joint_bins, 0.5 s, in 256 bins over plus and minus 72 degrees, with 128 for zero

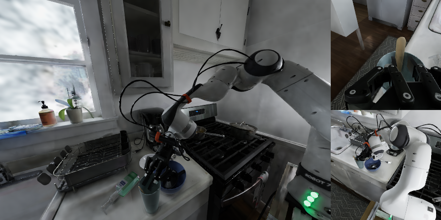R joints 9 42 43 -112 65 144 48, 340 595 130, -39 79 -47, 90 45 1, 28. Camera 48 671 495, 85 -48 -22, -50 -87 -3

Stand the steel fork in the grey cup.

122 112 127 120 123 124 140 79
